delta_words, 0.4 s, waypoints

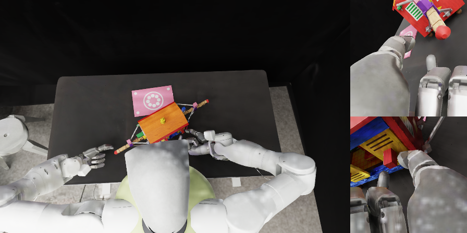R 57 1137 310, -65 17 74, 70 -25 67, 26, tips -41 -75 199, -37 -107 197, -20 -74 103, 1 -77 96, 20 -84 87. L -291 1122 238, 94 0 33, 0 100 1, 29, tips -46 74 199, -43 111 199, -20 74 102, 0 76 96, 18 82 86. Camera 1217, 1 94 33, 100 -1 0

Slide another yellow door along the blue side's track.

R left 14 near 6 tipaway 0 open 2t500499500i500501500m500500500 L right 1 away 1 tipaway 0 open 2t500501500i500500500m500500500
